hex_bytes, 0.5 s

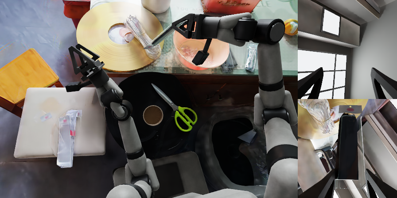R 146 463 441, -71 52 47, -70 -52 -49, 42. L -171 517 367, -61 -53 59, -2 -73 -68, 68. Camera 719, 10 92 37, 99 -11 0

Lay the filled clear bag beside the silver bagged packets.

75E5D362C8446D0A37AE27FE8038028008008003E9
